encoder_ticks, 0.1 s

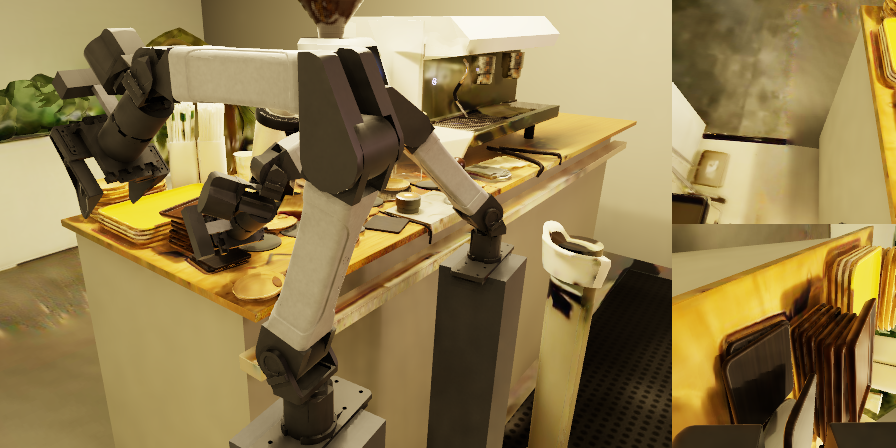R joints 56 134 107 -39 52 -28, 391 11 77, 79 -24 -56, 53 -18 83, 7. L joints 1 72 72 -40 1 1, 341 311 233, 77 0 -64, 0 -100 0, 74. Camera -338 736 481, 53 -77 -36, -82 -57 0
2683,3576,3266,1609,2642,1726,7,2061,2864,2868,1593,2058,2056,74

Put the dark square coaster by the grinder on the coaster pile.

2684,3649,3397,1540,2616,1708,0,2061,2864,2868,1593,2058,2056,74
